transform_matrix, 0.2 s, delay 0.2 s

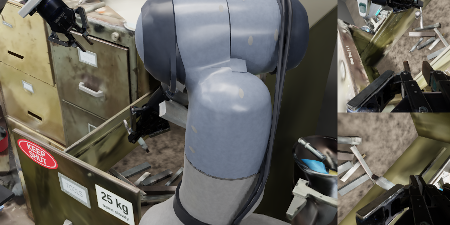R 283 14 1307, -39 50 -78, -67 43 60, 7. L 383 258 1472, 9 -77 -63, -63 45 -63, 26. Camera -412 -583 1983, 69 48 -55, 57 -82 0
right matrix: -0.634 -0.670 -0.385 0.283 -0.755 0.430 0.495 0.014 -0.166 0.605 -0.779 1.307; gripper: 0.007
left matrix: -0.769 -0.633 0.089 0.383 -0.456 0.446 -0.770 0.258 0.448 -0.633 -0.632 1.472; gripper: 0.026

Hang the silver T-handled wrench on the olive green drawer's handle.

right matrix: -0.834 -0.383 -0.397 0.294 -0.546 0.482 0.685 0.002 -0.071 0.788 -0.611 1.371; gripper: 0.000
left matrix: -0.769 -0.633 0.089 0.383 -0.456 0.446 -0.770 0.231 0.448 -0.633 -0.632 1.471
